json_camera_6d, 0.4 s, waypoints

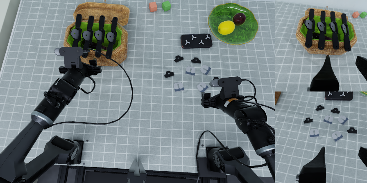R 287 10 753, -9 -29 95, 99 -11 6, 71. L -190 -112 738, 8 -50 86, 100 0 -10, 56. Camera 878, 0 -30 -95
{"right": {"position": [0.287, 0.010, 0.753], "rotation": [-0.088, -0.951, -0.298, 0.992, -0.111, 0.061], "gripper": 0.071}, "left": {"position": [-0.190, -0.112, 0.738], "rotation": [-0.045, -0.865, -0.500, 0.995, 0.003, -0.096], "gripper": 0.056}}

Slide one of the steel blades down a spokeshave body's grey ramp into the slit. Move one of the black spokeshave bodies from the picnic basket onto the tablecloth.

{"right": {"position": [0.223, -0.028, 0.830], "rotation": [-0.161, -0.980, 0.120, 0.985, -0.152, 0.079], "gripper": 0.070}, "left": {"position": [-0.127, -0.161, 0.774], "rotation": [0.056, -0.887, -0.457, 0.996, 0.085, -0.042], "gripper": 0.055}}
